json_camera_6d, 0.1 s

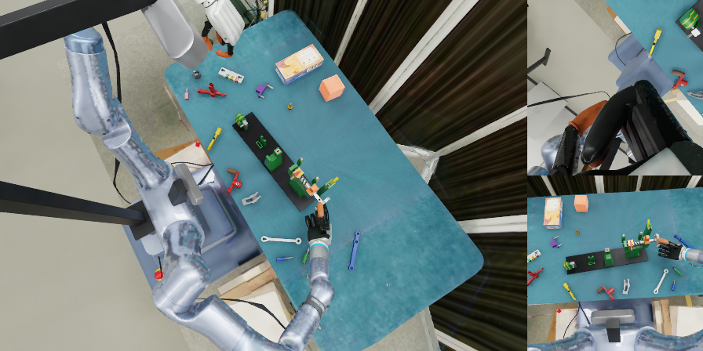R 197 99 895, 34 -93 -11, 34 1 94, 63, tips -43 83 126, -59 136 143, -43 77 79, -57 76 66, -73 78 56. L -144 -359 756, -53 52 67, 84 41 35, 12, tips 11 97 114, 35 116 139, 30 83 80, 44 81 69, 59 84 56. Camera 1051, 0 -24 -97
{"right": {"position": [0.197, 0.099, 0.895], "rotation": [0.879, 0.357, -0.317, 0.337, 0.007, 0.942], "gripper": 0.063, "thumb": [-0.043, 0.083, 0.126], "index": [-0.059, 0.136, 0.143], "middle": [-0.043, 0.077, 0.079], "ring": [-0.057, 0.076, 0.066], "little": [-0.073, 0.078, 0.056]}, "left": {"position": [-0.144, -0.359, 0.756], "rotation": [0.088, -0.753, 0.652, 0.843, 0.405, 0.354], "gripper": 0.012, "thumb": [0.011, 0.097, 0.114], "index": [0.035, 0.116, 0.139], "middle": [0.030, 0.083, 0.080], "ring": [0.044, 0.081, 0.069], "little": [0.059, 0.084, 0.056]}}

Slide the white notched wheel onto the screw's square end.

{"right": {"position": [0.192, 0.095, 0.896], "rotation": [0.881, 0.354, -0.314, 0.333, 0.007, 0.943], "gripper": 0.017, "thumb": [-0.043, 0.083, 0.126], "index": [-0.059, 0.135, 0.143], "middle": [-0.043, 0.077, 0.079], "ring": [-0.057, 0.076, 0.066], "little": [-0.073, 0.078, 0.056]}, "left": {"position": [-0.144, -0.359, 0.756], "rotation": [0.088, -0.753, 0.652, 0.842, 0.406, 0.355], "gripper": 0.018, "thumb": [0.011, 0.098, 0.113], "index": [0.035, 0.115, 0.139], "middle": [0.030, 0.083, 0.080], "ring": [0.044, 0.081, 0.069], "little": [0.059, 0.084, 0.056]}}
